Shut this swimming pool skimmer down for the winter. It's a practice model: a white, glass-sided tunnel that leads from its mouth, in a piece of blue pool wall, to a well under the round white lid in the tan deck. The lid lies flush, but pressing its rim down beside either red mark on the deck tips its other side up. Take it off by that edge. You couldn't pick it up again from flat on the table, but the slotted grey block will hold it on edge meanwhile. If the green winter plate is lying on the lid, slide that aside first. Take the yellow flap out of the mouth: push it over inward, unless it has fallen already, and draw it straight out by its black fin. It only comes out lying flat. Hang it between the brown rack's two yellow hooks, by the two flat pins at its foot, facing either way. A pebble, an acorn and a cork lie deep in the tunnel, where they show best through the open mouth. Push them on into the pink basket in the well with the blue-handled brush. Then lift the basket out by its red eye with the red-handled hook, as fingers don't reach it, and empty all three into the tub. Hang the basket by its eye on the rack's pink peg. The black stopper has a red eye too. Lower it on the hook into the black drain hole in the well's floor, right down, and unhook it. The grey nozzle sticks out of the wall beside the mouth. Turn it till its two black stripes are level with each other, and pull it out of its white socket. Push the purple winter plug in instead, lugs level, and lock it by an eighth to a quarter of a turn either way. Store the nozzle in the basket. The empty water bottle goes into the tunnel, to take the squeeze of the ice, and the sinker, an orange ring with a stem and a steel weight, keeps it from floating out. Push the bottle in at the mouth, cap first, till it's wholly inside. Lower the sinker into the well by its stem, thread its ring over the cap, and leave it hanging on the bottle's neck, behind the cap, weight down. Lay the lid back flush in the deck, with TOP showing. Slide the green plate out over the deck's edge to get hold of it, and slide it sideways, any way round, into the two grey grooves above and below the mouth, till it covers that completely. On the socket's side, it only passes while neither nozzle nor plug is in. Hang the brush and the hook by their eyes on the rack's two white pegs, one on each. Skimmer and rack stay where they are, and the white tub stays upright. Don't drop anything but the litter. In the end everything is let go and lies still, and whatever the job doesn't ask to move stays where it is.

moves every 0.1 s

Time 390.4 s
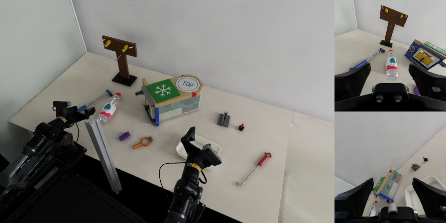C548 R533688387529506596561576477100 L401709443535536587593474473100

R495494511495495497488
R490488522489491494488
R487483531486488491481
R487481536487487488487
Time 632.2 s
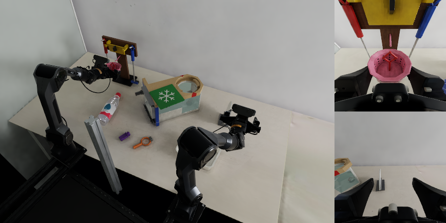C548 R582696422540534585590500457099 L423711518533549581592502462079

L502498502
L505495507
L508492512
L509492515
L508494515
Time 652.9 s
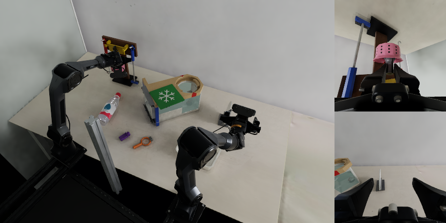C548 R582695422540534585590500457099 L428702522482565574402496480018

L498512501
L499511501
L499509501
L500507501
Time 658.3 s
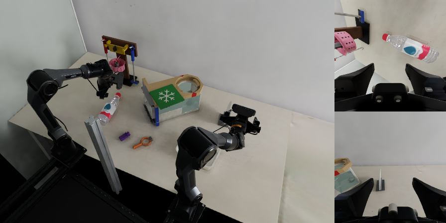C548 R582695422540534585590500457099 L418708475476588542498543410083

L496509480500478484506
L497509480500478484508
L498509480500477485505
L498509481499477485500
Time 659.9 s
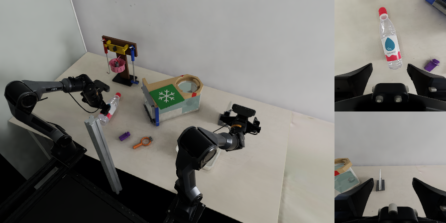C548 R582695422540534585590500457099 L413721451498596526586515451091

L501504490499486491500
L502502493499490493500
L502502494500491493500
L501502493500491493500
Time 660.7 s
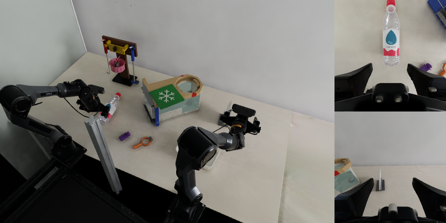C548 R582695422540534585590500457099 L413724446503597525596504471091

L502499498500497497500
L502499499
L502499500
L502499500
L502498500
L502498500
L501499499
L502499499
L502499500
L502498500
L502498500
L502498500
L503513503
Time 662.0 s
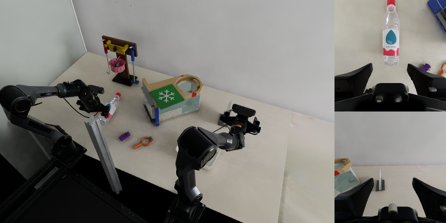C548 R582695422540534585590500457099 L413724446504597525596503472091

L504525506500500499500
L504525506
L503522506
L502520506
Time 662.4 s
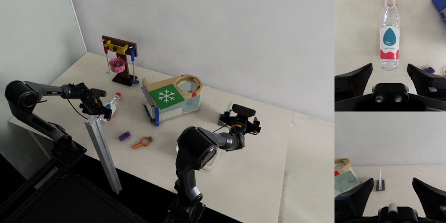C548 R582695422540534585590500457099 L414732448506597525596501473091

L501520506
L501519506
L500516505
L500510503
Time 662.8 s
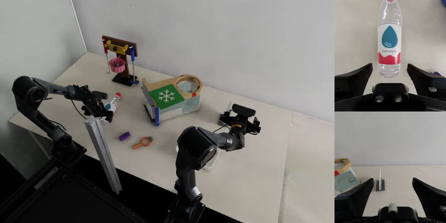C548 R582695422540534585590500457099 L415737449506597525596501473091

L500508502
L499509502
L499510502
L499511502
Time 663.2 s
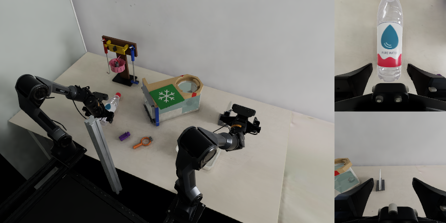C548 R582695422540534585590500457099 L415739450506597525596501473091

L500511502
L499508502
L499505501
L499503500
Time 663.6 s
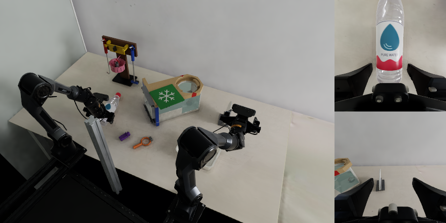C548 R582695422540534585590500457099 L415741451506597525596501473091

L499502499500501500460
L498502499500501500460
L498502499500501501460
L499502499500501501460
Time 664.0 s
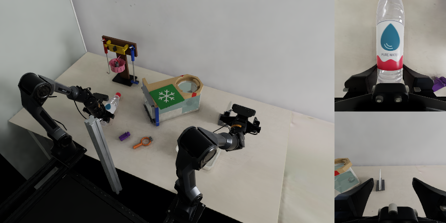C548 R582695422540534585590500457099 L415741451506597525596501473053

L499501499500501501460
L499501499500501501460
L499502499500500501460
hold
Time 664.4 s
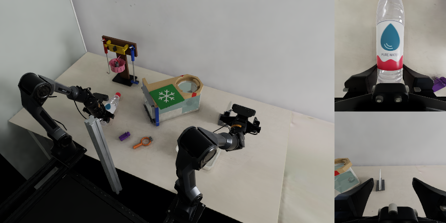C548 R582695422540534585590500457099 L415741451506596526596501473053

hold
hold
hold
hold
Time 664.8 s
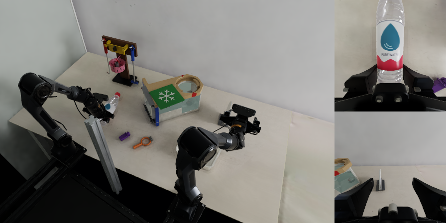C548 R582695422540534585590500457099 L415741451505596526596502474053

hold
L500486499500501500490
L500472499
L502464497501509502490
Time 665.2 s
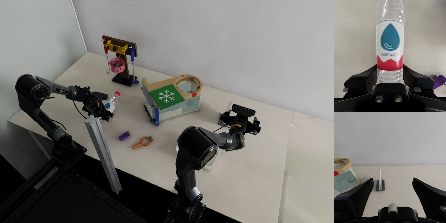C548 R582695422540534585590500457099 L414737450505597526596503471053

L505463495503515503490
L507470494504520503490
L508476494505522503490
L508482494505522504490
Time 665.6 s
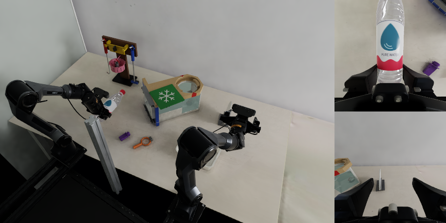C548 R582695422540534585590500457099 L416730448506596528587509451053

L509485494505521504490
L508487494505521504490
L507488495506522504490
L507489495506523504490
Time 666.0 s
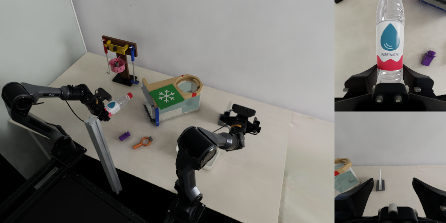C548 R582695422540534585590500457099 L418727446509595530573515433053

L507490494506522504490
L504493496504515503490
L502494496504514503490
L502494495504515503490
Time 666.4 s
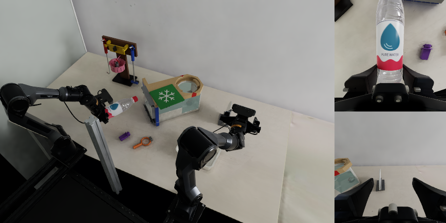C548 R582695422540534585590500457099 L420726444511594532558520421053

L502495495504514503490
L503495495504515503490
L504494495505516504490
L504494496504514503490
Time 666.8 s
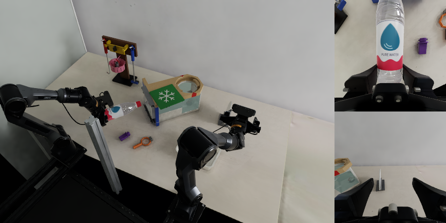C548 R582695422540534585590500457099 L422725443513593533543525413053

L502495498503508502490
L500496499502504500490
L499496500
L499496500
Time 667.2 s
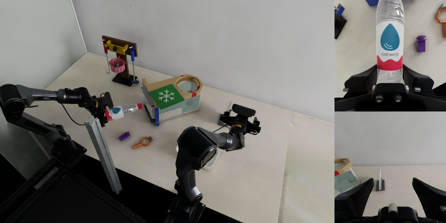C548 R582695422540534585590500457099 L422725442513593534538527411053

L500496501
L500496501
L500496501
L500496501
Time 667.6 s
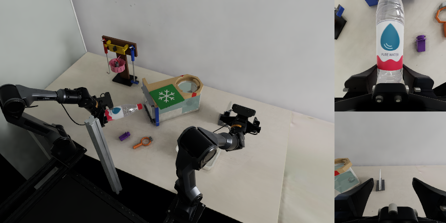C548 R582695422540534585590500457099 L422725442514593534537527411053

L500496501
L500497501
L500498500
hold
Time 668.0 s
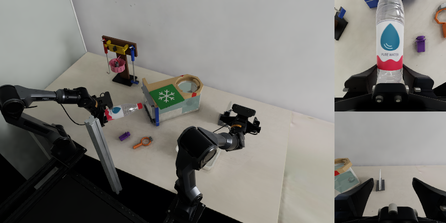C548 R582695422540534585590500457099 L422724442515593535537528411053

hold
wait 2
L514500505
L528500511
L533499513
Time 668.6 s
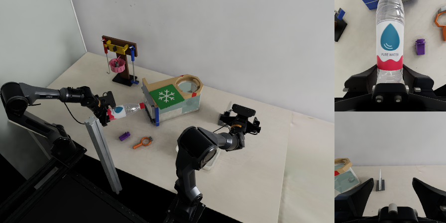C548 R582695422540534585590500457099 L426724444514593534537527411053

L538499516501500498490
L541499517
L537499515
L539499515
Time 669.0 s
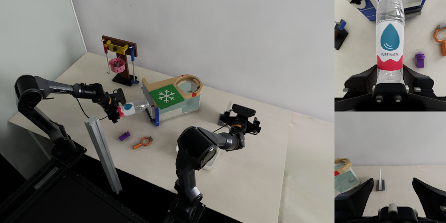C548 R582695422540534585590500457099 L437724449514593534537527411053

L541499516
L531500512
L530500511
L533500512
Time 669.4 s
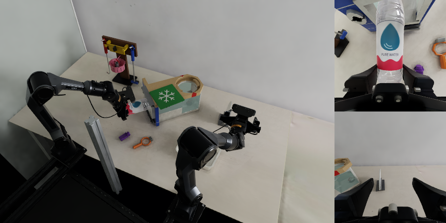C548 R582695422540534585590500457099 L448724453515593535537527411053

L536500514
L532500513
L526501510
L517501506
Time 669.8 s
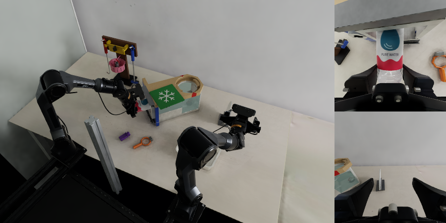C548 R582695422540534585590500457099 L457724457515592535537528411053

L514501504
L514501504
L514501504
L513501503499499499490
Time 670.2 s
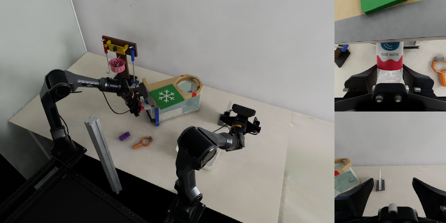C548 R582695422540534585590500457099 L461724459515592535536528411053

L512501503
L511501502
L511501502
L510501502
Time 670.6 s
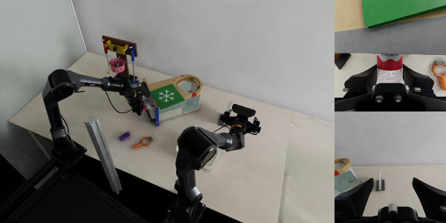C548 R582695422540534585590500457099 L464724460515592536537528411053

L508502500
L506502499
L504502499
L504501499
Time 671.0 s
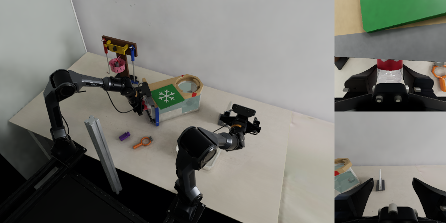C548 R582695422540534585590500457099 L464725460515592535537528411053

L504501499
L504501499
L504501499
L504501499
L503501498
L502501498
L502501499
L502501499
L502501499
hold
L502501499
hold
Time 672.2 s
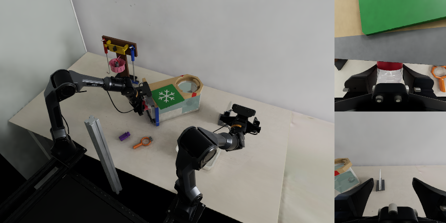C548 R582695422540534585590500457099 L465725460515592535537528411053

hold
hold
hold
hold
hold
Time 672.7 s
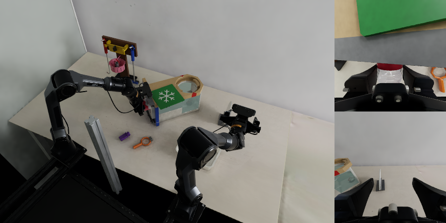C548 R582695422540534585590500457099 L465725460515592535537527411053

L500500500500500500525
L500500500500500500525
L500500500500500500520
hold
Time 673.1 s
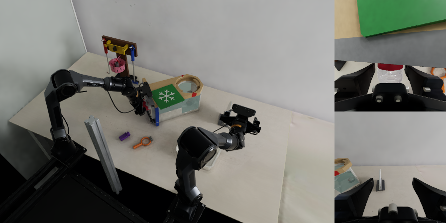C548 R582695422540534585590500457099 L466725460515592535537527411077

hold
hold
hold
L497487495
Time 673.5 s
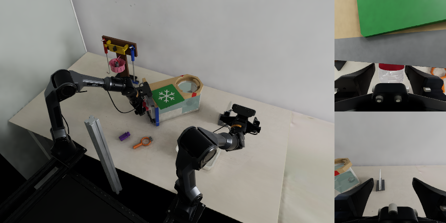C548 R582695422540534585590500457099 L465725460515593535537527411077

L494474491
L492463487
L493458486
L486470488504502492486
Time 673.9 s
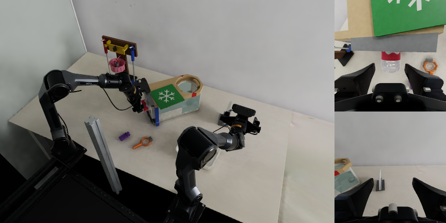C548 R582695422540534585590500457099 L463715456515592535538527412074

L479483489506502486486
L477500492507502481482
L480509495507502478488
L484514499508503477484
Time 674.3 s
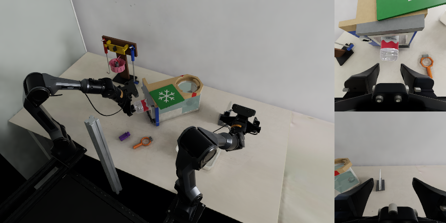C548 R582695422540534585590500457099 L456715452533586539541524412051

L488515501508503476488
L493514502507504476484
L496512503505504477489
L499505503504504483494
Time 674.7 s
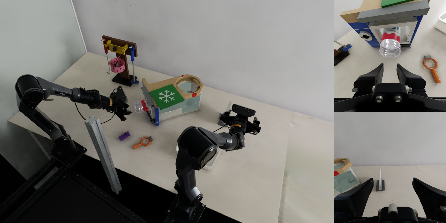C548 R582695422540534585590500457099 L452722452553573543545518412033

L500503503503504483493
L499505502502505483494
L498506500502505486500
L498504498501505486500
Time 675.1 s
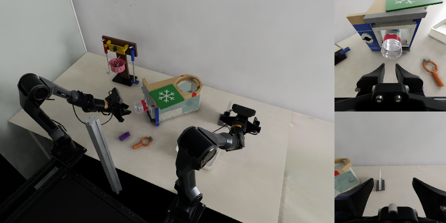C548 R582695422540534585590500457099 L452723453566562542545512411027

L496503498501505485500
L496503499501505486500
L496501496501506485500
L495500495500507484500
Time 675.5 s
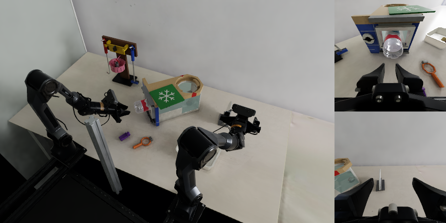C548 R582695422540534585590500457099 L450725454576551540544504410027

L495499494500506485500
L498497494501505490500
L499497494501504495500
L499498495501502498500
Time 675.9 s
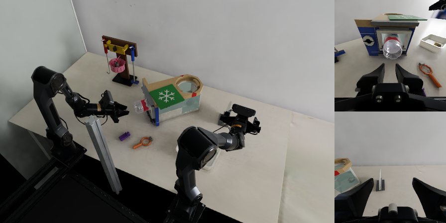C548 R582695422540534585590500457099 L450724454583543537541500409027

L499500495
L499500495
L499500495
L499500495
L499500495
L499500495
L500500495
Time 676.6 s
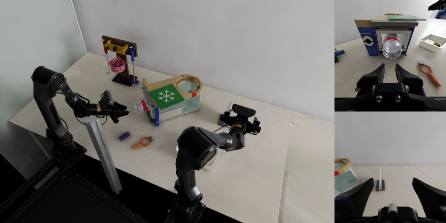C548 R582695422540534585590500457099 L450724453583543536540500408027

L500500496
L500500498
hold
hold
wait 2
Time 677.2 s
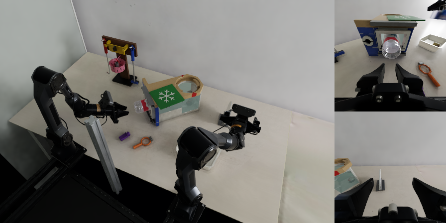C548 R582695422540534585590500457099 L450724453583542536540500408027

L513500503
L526500508
L533498512
L532498516
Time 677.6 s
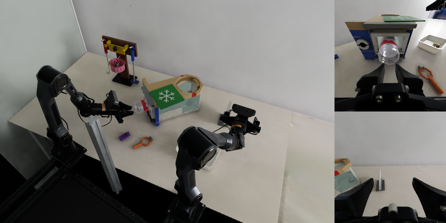C548 R582695422540534585590500457099 L457724454584542534537501407027

L530499517
L530499516
L520499512
L518499511
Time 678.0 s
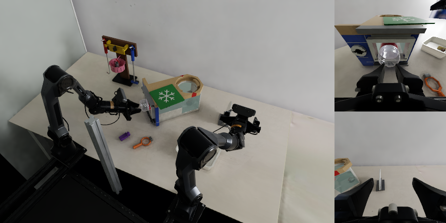C548 R582695422540534585590500457099 L465724458584542535538502407027

L518499510
L519499510
L513498508
L511498507499498499500
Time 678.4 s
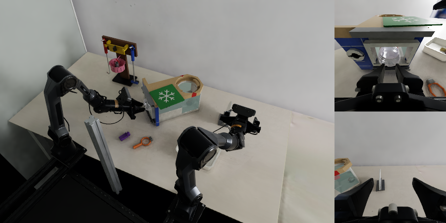C548 R582695422540534585590500457099 L470724460584542535538502407027

L511498507
L512498507
L511498507
L511498507
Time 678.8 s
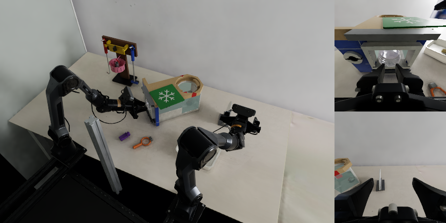C548 R582695422540534585590500457099 L473725461584542535538501407027

L511498506
L509498506
L506497505
L504497504
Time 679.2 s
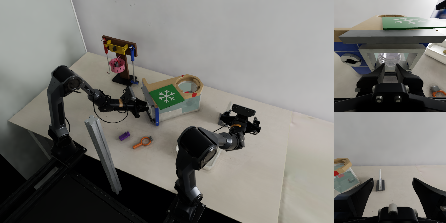C548 R582695422540534585590500457099 L475725462584542535538501407027

L503498503
L503497503
L503497503
L503498503
L503497503
L503497503
L503497503
L503497503
L503497503
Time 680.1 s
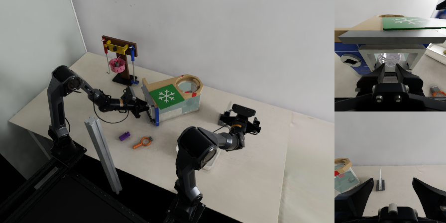C548 R582695422540534585590500457099 L475725462583542535538501408027

L502498503
L501498502
hold
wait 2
L488493496
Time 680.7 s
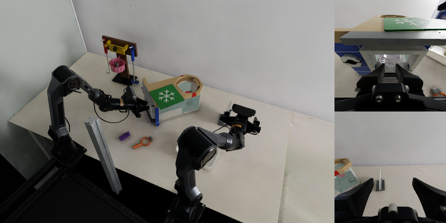C548 R582695422540534585590500457099 L475724463583542536539501408027

L475488492
L466484486
L463484484
L465491476498500506505
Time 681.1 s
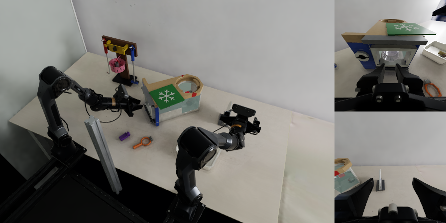C548 R582695422540534585590500457099 L466719459583542537540500409028

L468499470496498511505
L477504476497498510500
L481512474496498514506
L483516471494496517506
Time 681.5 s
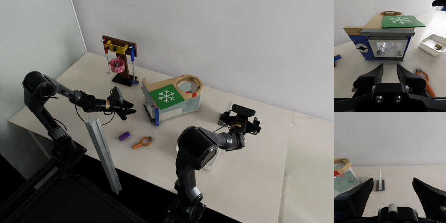C548 R582695422540534585590500457099 L459719451576553537542503409035

L481518468492495520508
L479520468491494522506
L478518469490495522507
L478515470490495522505
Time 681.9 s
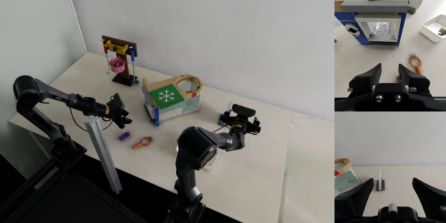C548 R582695422540534585590500457099 L453725440559574534545505411044

L479510472489496521505
L478507472489497520500
L485504480492499513500
L485503482493500512500
